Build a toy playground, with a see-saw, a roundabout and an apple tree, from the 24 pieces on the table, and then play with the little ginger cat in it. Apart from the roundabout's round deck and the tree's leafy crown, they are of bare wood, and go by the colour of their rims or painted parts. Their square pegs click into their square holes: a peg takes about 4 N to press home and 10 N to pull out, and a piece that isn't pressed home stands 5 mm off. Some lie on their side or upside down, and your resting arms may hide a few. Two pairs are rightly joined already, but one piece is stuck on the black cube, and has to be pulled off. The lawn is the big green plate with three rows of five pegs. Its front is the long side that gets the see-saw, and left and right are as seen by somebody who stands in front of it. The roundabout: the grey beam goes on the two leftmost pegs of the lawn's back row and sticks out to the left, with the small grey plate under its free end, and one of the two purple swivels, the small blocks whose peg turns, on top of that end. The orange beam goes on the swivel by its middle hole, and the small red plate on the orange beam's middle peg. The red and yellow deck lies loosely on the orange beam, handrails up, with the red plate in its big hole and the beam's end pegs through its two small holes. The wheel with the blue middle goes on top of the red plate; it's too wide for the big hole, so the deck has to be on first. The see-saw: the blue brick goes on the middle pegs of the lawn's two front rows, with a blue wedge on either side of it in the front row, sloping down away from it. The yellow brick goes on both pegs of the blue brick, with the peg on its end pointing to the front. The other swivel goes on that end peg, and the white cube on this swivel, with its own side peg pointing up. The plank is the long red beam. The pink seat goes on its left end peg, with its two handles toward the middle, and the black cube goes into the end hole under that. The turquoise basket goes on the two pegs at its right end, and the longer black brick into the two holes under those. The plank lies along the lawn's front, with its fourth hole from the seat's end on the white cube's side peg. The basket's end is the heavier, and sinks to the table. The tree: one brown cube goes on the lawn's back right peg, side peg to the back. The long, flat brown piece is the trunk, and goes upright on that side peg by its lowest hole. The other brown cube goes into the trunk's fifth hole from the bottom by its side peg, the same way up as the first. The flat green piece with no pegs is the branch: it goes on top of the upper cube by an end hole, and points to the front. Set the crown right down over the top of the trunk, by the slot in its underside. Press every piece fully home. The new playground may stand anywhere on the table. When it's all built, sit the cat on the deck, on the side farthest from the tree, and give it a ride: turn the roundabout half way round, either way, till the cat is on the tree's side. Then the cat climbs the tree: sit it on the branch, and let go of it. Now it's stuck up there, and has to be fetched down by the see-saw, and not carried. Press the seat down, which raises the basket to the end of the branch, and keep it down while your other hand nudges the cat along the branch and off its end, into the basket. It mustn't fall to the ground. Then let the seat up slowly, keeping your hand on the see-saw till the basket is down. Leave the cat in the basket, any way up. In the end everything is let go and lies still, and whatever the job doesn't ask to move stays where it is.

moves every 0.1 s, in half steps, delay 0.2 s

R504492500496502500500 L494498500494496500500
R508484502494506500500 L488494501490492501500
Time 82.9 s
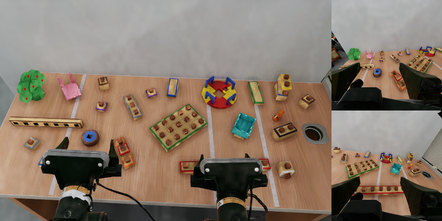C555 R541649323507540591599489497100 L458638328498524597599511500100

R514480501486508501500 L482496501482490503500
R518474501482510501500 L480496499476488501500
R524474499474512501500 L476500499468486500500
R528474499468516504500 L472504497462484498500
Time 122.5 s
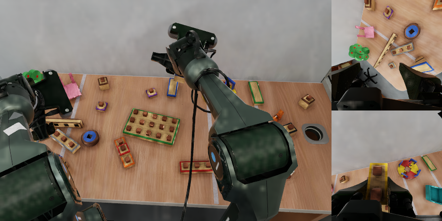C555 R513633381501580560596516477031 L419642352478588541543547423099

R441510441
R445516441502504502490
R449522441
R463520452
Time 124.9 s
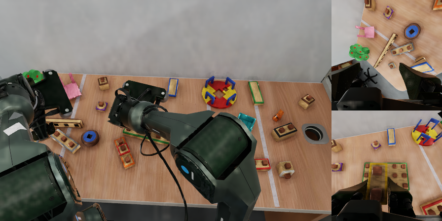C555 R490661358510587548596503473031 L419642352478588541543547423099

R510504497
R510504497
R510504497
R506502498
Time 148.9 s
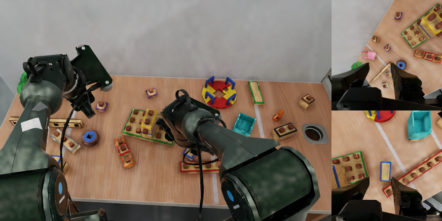C555 R519662340512597523585502448052 L450634363495587548559542431054

R534468492500504500500 L590498505501494482500
R548462491502504500500 L590500503499494482500
R554458489 L590504501497494480500
R563460481504504500500 L588506497497494480500
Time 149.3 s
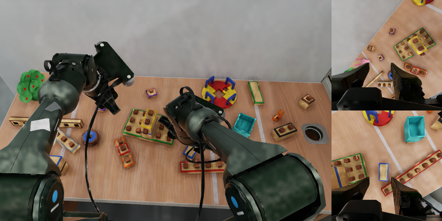C555 R523658339512597523584502447052 L465634364503587549566536434054

R573462474504504500500 L588510493495494482500
R578466468504504500500 L590512491495494482500
R578472458504504498500 L589516487493494484500
R576476452504504496500 L587518483493494484500
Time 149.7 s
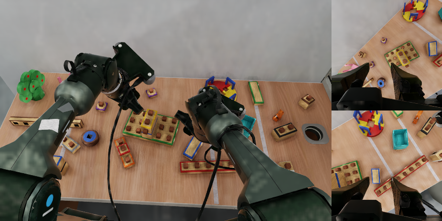C555 R534651337512596527583505444052 L480635362511587547572526436054

R573478450504504496500 L587518483493494484500
R569480444504504494500 L585522480491494486500
R567482438504504492500 L583526476489494487500
R563486435504504492500 L583528472489494489500
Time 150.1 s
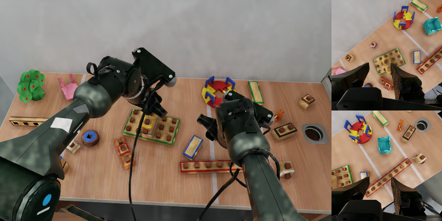C555 R547647330515594530581506442052 L494638358517588544576516437054

R557488433503504490500 L581530470489494489500
R548490431503504488500 L578536466487494491500
R542490432503504488500 L574538464488494493500
R533492438501502488500 L570548462486494497500
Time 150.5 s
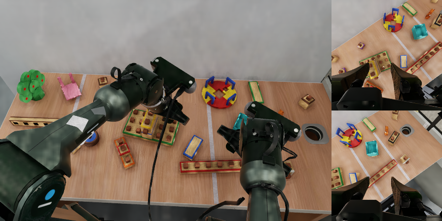C555 R557644320521592534579504439052 L507642353521590538579507440054

R523494445501502490500 L566554460484494499500
R514496455500500492500 L556552465486496501500
R505500472 L543550472488496503500
R499502486 L533546478490498505500
